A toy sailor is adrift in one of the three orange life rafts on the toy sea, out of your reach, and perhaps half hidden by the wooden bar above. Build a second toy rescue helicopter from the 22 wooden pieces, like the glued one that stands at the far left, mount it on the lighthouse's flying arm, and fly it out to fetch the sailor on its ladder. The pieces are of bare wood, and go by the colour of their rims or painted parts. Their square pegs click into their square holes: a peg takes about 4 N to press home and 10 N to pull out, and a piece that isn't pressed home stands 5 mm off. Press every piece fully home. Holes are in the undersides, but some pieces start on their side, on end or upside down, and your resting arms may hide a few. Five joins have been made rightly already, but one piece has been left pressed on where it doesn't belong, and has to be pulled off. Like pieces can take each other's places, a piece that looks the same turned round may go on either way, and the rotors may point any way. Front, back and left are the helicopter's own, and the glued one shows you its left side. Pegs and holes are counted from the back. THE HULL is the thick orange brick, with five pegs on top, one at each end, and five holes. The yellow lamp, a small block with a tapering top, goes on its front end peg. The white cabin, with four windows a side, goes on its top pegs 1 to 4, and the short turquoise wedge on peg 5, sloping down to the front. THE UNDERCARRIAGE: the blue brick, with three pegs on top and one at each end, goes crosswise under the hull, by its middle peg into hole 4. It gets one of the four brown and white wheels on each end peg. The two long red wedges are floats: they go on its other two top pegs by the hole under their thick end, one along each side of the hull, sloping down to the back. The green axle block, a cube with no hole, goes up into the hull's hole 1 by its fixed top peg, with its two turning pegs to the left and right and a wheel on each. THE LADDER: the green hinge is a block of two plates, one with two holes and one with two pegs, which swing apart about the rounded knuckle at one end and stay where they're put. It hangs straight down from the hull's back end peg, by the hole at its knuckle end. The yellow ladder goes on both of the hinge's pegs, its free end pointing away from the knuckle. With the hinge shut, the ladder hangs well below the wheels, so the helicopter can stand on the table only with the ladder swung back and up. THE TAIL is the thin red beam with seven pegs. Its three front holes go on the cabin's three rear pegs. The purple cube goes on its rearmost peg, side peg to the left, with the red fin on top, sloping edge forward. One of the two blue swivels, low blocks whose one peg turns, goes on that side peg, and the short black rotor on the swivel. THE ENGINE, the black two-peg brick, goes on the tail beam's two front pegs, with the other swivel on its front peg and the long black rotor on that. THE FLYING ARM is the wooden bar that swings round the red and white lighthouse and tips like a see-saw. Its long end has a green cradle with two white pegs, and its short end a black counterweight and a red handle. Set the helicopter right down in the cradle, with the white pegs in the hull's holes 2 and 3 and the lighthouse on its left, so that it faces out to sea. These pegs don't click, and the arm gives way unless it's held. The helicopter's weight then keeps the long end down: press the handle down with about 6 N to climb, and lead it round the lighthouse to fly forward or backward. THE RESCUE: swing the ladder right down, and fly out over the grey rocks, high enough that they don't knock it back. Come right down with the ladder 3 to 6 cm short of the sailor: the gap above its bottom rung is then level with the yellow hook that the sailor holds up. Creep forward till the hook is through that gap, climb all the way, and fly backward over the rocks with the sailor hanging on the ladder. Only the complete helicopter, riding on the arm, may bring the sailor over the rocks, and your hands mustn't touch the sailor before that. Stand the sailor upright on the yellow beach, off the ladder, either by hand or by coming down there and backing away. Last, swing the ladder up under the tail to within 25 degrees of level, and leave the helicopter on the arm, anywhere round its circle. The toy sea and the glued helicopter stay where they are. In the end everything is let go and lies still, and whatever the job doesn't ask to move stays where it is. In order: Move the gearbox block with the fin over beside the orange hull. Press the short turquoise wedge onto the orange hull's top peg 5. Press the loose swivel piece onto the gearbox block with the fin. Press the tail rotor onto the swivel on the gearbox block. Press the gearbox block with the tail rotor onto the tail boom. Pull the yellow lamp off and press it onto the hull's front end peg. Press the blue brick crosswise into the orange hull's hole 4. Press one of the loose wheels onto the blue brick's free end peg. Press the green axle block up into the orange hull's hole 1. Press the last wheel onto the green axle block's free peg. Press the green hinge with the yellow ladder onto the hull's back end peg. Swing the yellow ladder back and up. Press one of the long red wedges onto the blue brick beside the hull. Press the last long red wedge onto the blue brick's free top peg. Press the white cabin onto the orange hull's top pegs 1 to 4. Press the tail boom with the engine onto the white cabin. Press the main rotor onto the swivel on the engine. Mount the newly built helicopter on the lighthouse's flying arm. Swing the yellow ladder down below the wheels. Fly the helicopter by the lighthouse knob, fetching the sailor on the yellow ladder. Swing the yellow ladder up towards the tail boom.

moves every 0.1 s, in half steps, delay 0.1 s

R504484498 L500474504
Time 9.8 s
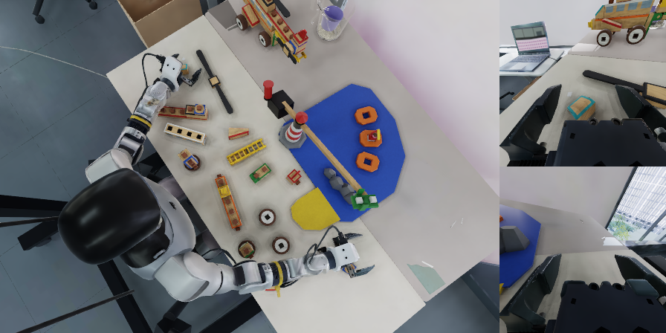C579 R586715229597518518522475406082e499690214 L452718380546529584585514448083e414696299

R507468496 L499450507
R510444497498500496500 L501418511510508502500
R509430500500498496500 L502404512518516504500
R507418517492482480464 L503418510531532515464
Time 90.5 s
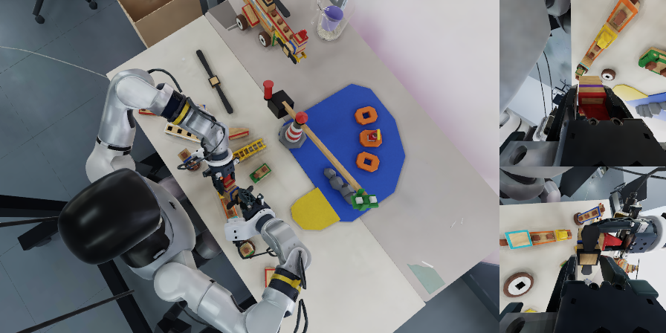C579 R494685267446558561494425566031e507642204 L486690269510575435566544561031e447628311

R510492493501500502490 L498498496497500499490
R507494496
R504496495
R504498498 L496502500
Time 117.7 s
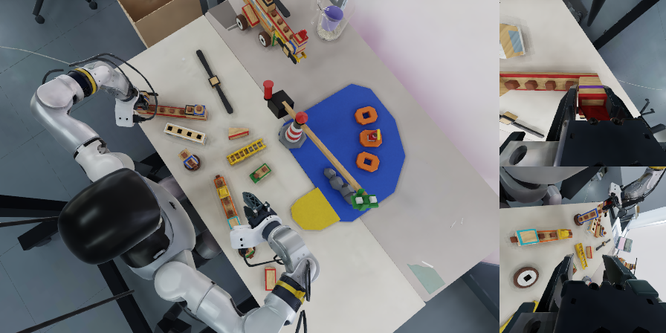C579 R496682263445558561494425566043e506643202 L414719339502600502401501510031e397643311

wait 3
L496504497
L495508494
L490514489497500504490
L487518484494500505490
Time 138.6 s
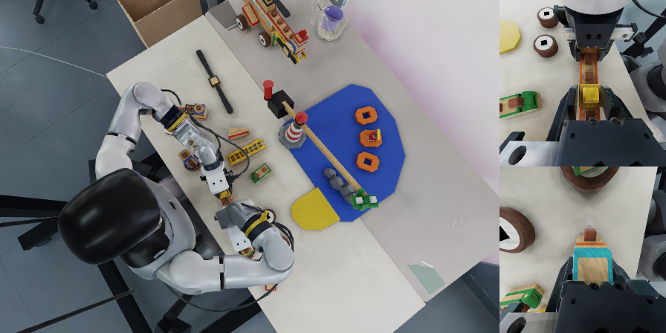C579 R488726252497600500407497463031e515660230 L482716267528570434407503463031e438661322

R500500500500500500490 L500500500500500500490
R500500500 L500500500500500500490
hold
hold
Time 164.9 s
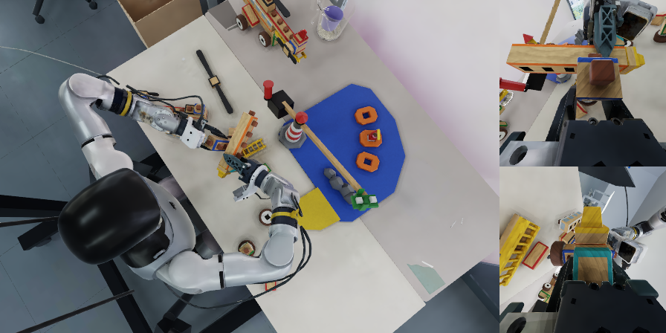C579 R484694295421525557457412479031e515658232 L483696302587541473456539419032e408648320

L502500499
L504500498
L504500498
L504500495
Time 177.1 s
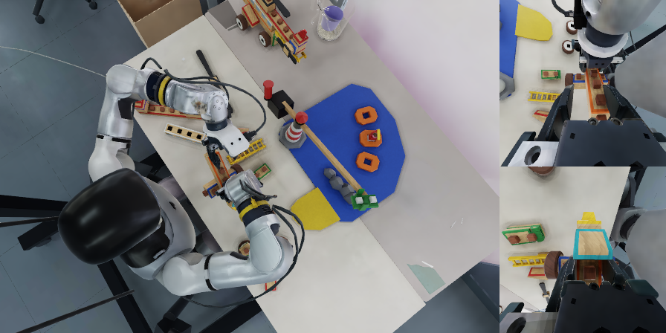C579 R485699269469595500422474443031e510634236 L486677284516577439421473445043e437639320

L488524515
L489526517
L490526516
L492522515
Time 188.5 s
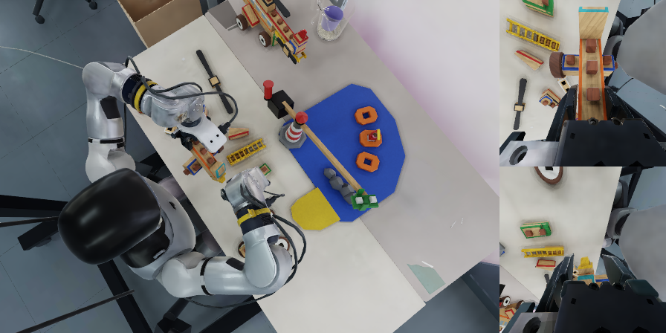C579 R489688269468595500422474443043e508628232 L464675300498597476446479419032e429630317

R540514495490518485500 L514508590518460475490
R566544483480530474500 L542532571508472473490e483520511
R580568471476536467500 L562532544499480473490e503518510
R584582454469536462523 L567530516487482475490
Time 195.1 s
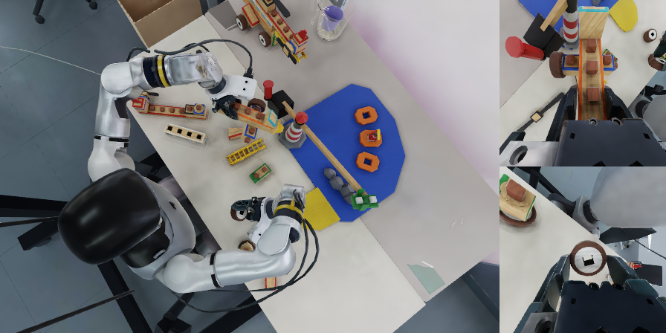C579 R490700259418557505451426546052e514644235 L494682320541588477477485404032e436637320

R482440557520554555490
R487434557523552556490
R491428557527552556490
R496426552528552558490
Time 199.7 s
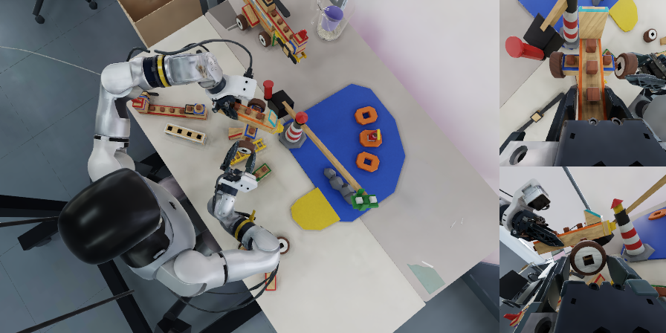C579 R499688301540497592576558469052e510677232 L494682320541588477477486404032e436637320

R503502505
R502502504
R502502504
hold
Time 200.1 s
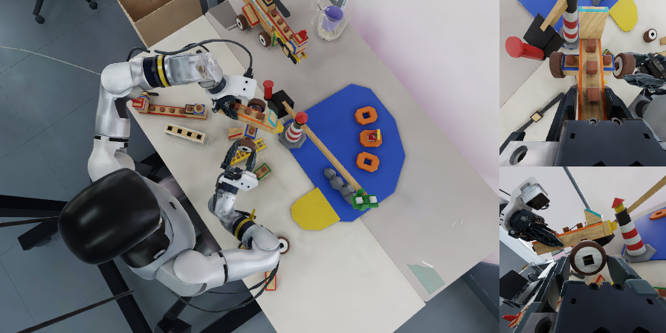C579 R500688301540497592576558469052e510677233 L494682320541588477477486404032e436637320

R502502504
hold
R501502506
R502502508
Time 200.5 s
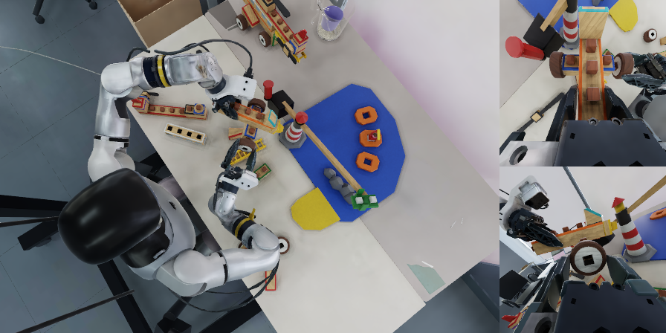C579 R500689302540497592576558469052e509677233 L494682320541588477477486404032e436637320

R499508507
R496514505
R503506501
R512498496
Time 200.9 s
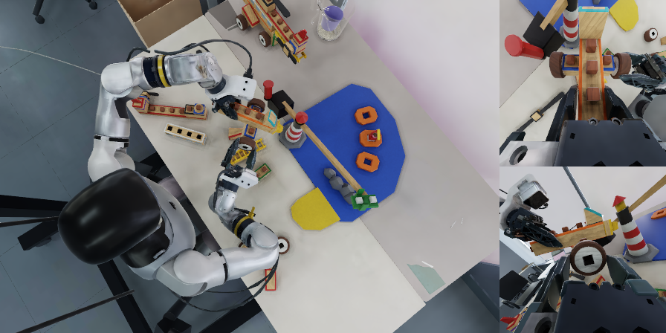C579 R500689303540496592576558470052e509677234 L493683320541589477478486404032e436637320

R510494497
R504490500
R499492503
R495492503
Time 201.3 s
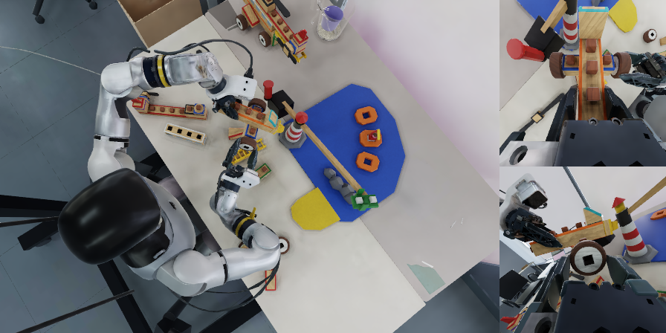C579 R500688303540498592576558469052e510676234 L494682319542588477477486404032e436637320

R491496505
R488498504
R490502503
R491508500
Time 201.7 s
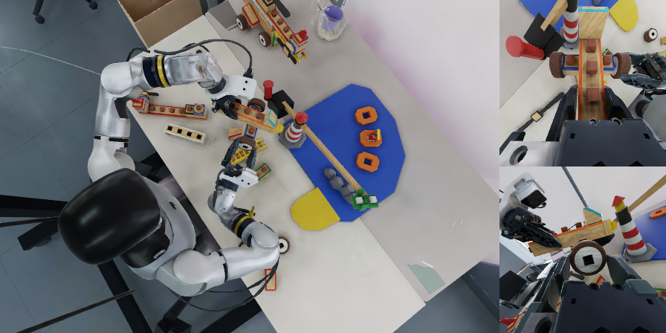C579 R500689303541498591575558468052e509677235 L494682320541588477478486404032e436637320

R495508498
R501508497
R504504495 L504496498
R509502495
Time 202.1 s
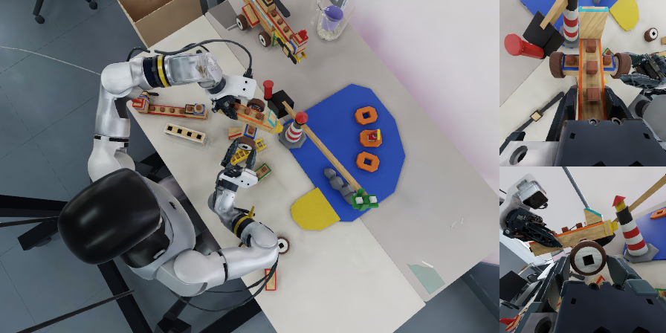C579 R500689303540496592576558470052e509677234 L494683320541588477477485404032e436637320

R504496498
R499488503
R499496507 L500498491498502501490
R501502511 L500498482496504500490
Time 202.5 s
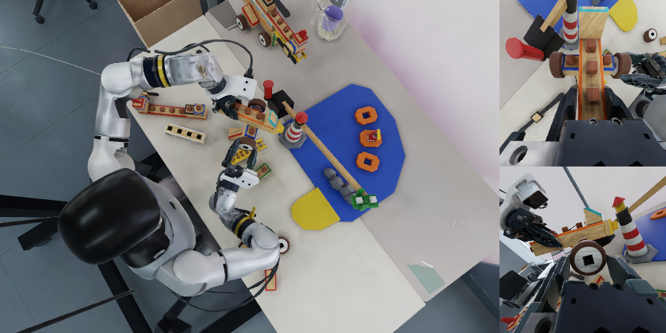C579 R500689303540498592575558469052e509676234 L494682320541588477477486404032e436637320

R503504514 L499498473494508501490
R505500513 L501498463489510501490
R503500510500504496490 L501498463488510502490
R501498506500508496490 L500496466488510499490
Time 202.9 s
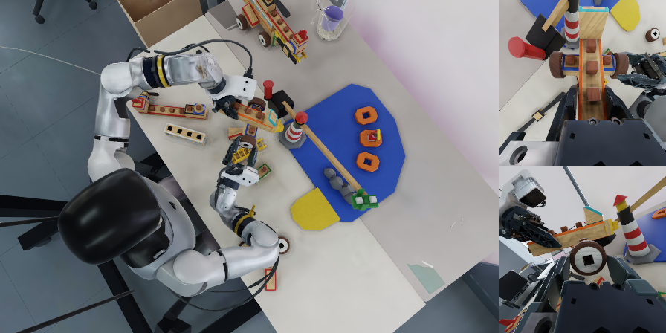C579 R500689304540497592575558469052e509676235 L494682320542588479478487403032e436637320

R505500504496504497490 L499498469489508501490
R504500503493496499490 L500498466489510501490
R502500504497494499490 L500498466489510501490
R499502503505494497490 L498500467488510502490
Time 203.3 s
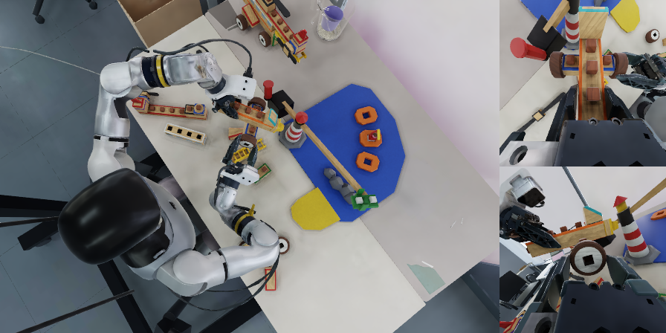C579 R501689305540498592576558469052e509676236 L494682320542588479478488403032e436637320

R499500503505500497490 L498500467488510502490
R499500503498502496490 L500500466488510502490
R500502500 L499500480492506502490
R498500496 L498502492496504502490
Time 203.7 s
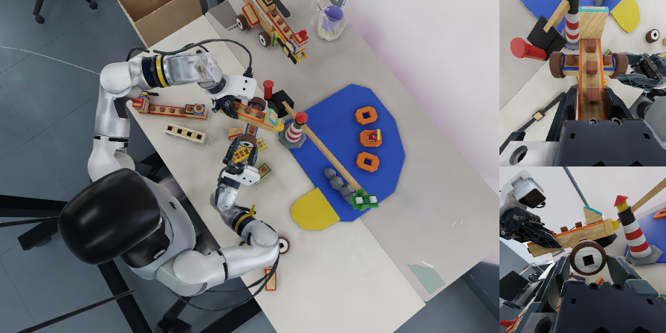C579 R501689305540497592575558469052e509676235 L494682320542588479478488403032e436637320

R498500492 L499502498498502501490
R497500486499500498490 L499502503
R497500490 L499504503
R497502495 L499504503
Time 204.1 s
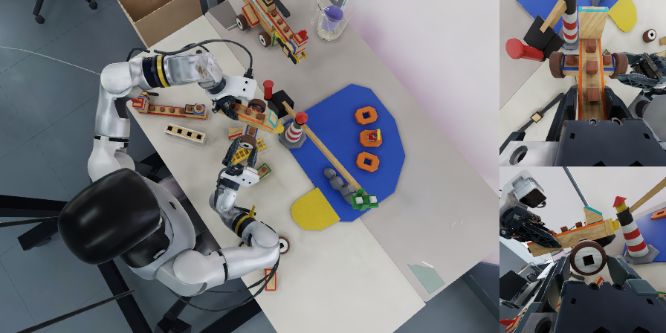C579 R500689303540498592575558469052e509676235 L494682319541588476476485404032e436637320

L498502505
L498502505
L498504505
L498504505
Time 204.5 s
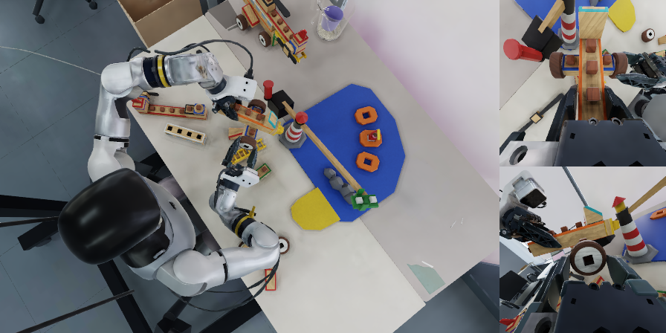C579 R500689303540497592575558469052e509676235 L494682319541588476476485404032e436637320

L498502505
L498502505
L500502504
L500502504
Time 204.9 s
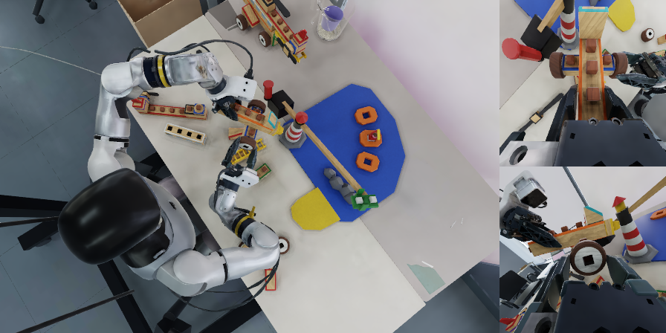C579 R500689303540497592576557469052e509676235 L494682319541588475476484404032e436637320

L500502504
hold
R499500503
R501500506
R501500506500500500514
R503500505500500500513
R502500504500500500511
R505502502 L498498488
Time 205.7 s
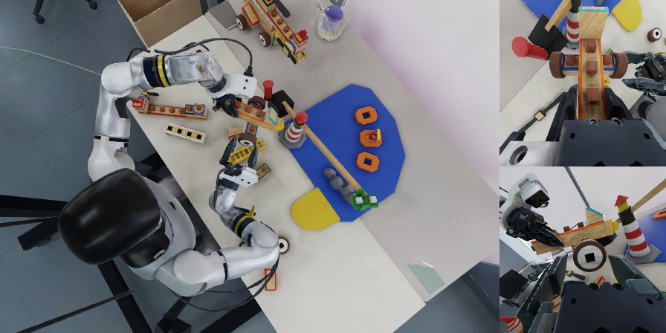C579 R499689304539497592576557470063e509676235 L494682321542588479478488403032e436637320

R505500502 L498498488
R505500502 L499500489
R505500502 L499500494
R504500500 L500498496
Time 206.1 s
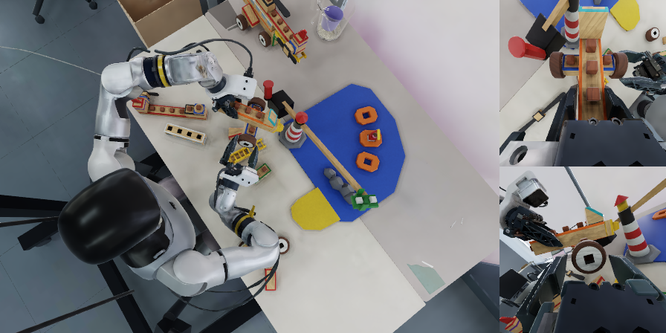C579 R500689304539497592576557469063e509676235 L494682320541588478477487404032e436637320

R500500496
R496500488
R489500474
R483500464
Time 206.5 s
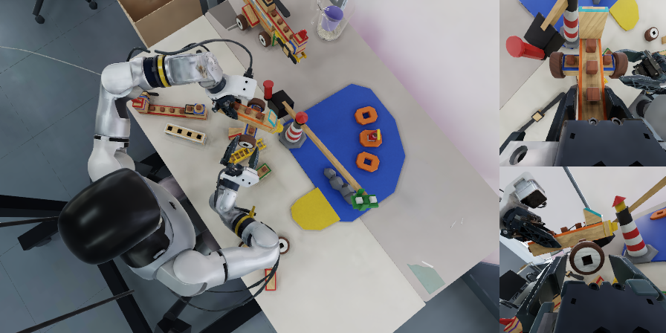C579 R500689302541497591575557468063e509677233 L494683320541588477477486404032e436637320

R475502452
R471500445
R480494461504490491483
R486484482509482482483
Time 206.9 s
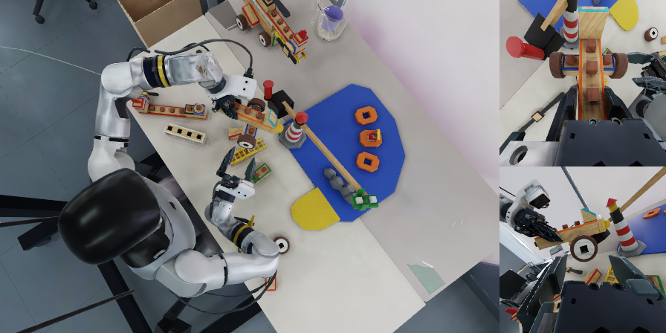C579 R497689294540497592576557469056e510677229 L494682320541588477477486404032e436637320

R495480494510472477490
R496480493510468472500
R498484483509464470500
R497490477508462469500
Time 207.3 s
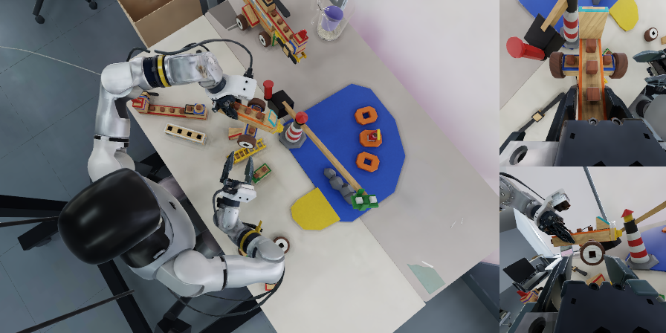C579 R496684293520484597589543489047e513672226 L494682320541588477477486404032e436637320

R492486468509458466500
R490484460507456462500e512458467
R486480451511456456500e509458457
R480476449512454451500
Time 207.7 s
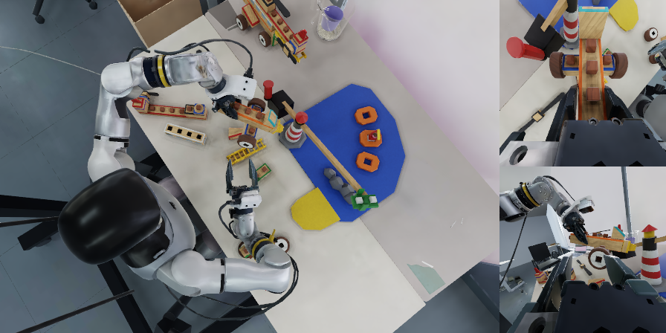C579 R495680287489476597597520516047e515663223 L494682320541588477477486404032e436637320

R466472452516452444500 L500502491508512498490
R464474453517456442500 L501502484515526494490
R458484454518456439500e497474465 L500502475523542492490
R454488456519458438500e496478466 L499502473529548491490
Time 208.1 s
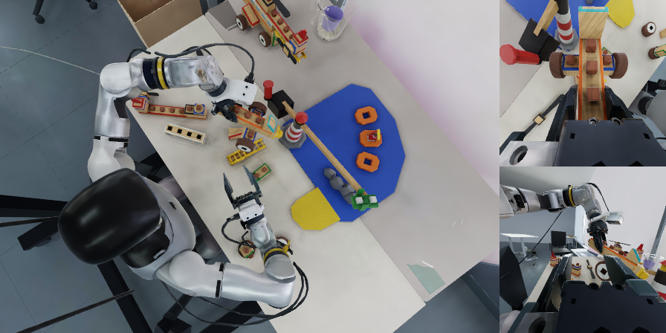C579 R488674279454476585589484544047e515656218 L494682317541588477464492407032e435637320

R458492463521462437500 L498506467534558491490
R455500465522460434500 L497506465536562490490
R461506464525460435500 L498506462537566489490
R467512463525460435500 L498506462536568488490
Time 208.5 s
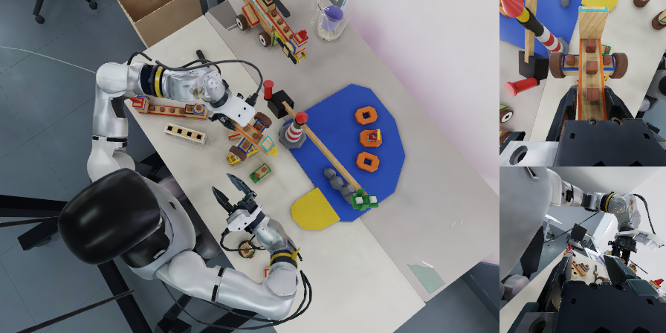C579 R480673273427489567562448558047e515653214 L494682310538590479434511426032e434635320

R473518462523460436500 L497508461536570488490
R477522460524458438500 L498506462536568488490
R484530457520456440500 L498506462537568489490
R486534453518454439500 L500506462539568488490
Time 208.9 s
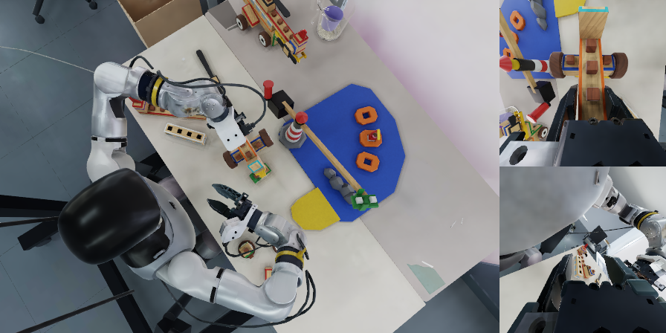C579 R475677265411512545521423561047e515650214 L494682302536592482411528463032e434634319

R495538448514452441500 L499508460538568487490e510506502
R498542445510450443500 L499506460536568488490e512506501
R506544443505446445500 L501502459535568486490
R510544443504446444500 L503500458537568485490
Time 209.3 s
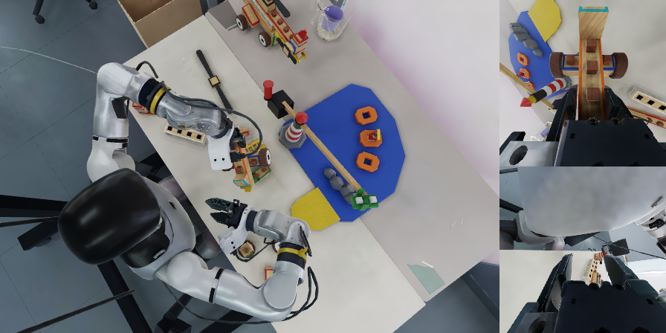C579 R474684255411542518474420555047e515647215 L494683294536592487407537509032e436634319

R517544442503446446500 L502502461535568486490
R520544440502444447500 L502506461536568488490
R524542442501442450500 L500508462536566488490
R527540445503442451500 L498508462535566489490
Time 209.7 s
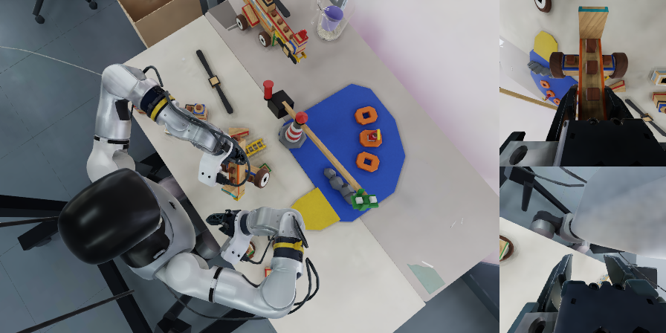C579 R477692245428569490433436537047e514644217 L494682286538592491424537553032e440632317

R529536448504440452500 L498506467532560488490
R531534452505438454500 L500506470528554490490
R532530458509438457500 L502506474525546491490e521506493
R535530463510438459500 L500506475521542493490e520506496
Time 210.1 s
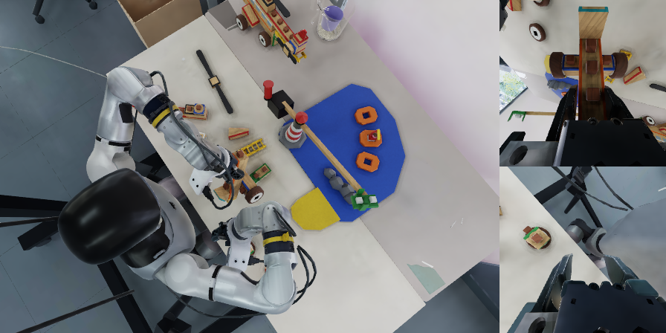C579 R483698235458586470410458504047e514642220 L494683280541591493450529582032e443631315

R539526475514438459500 L503502480518534491490
R542524480515438460500 L503502485516530492490
R540520490516444467500 L503502492509518495490
R537518497515448469500 L504502498504508498490
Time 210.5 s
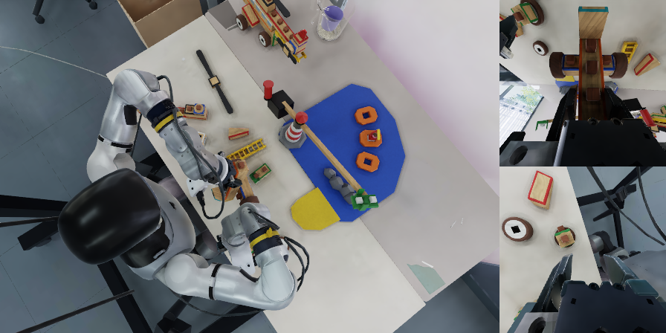C579 R490702231492595468408481466047e514641222 L493683276543590494467521592032e446631314

R530524502515456476500 L503502501
R525528500514462479500 L505502502
R518536495510476488500 L506500503
R511538494505488493500 L506500503
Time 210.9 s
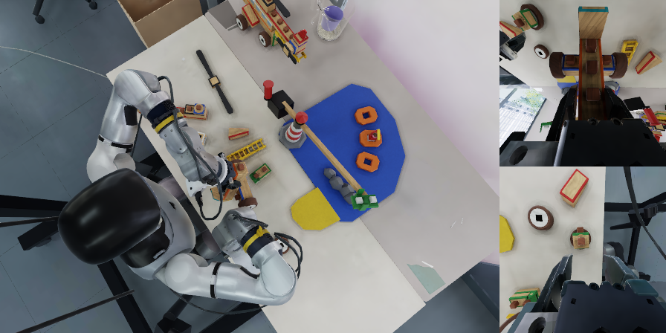C579 R495706231511597477418496443047e515643223 L493683276542590494469521593032e446631314

R505526493e502514499 L504502503
R503512496e501500502
R500504496
R496504493
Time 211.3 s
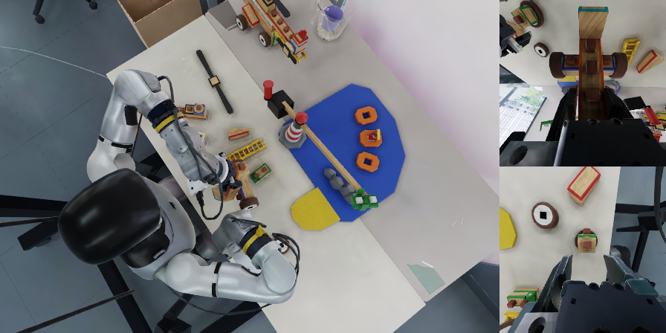C579 R496709231514597479419499441047e515645223 L494683276543590494468522592032e446631314

R496502493
R496502493
R497502495
R498502496
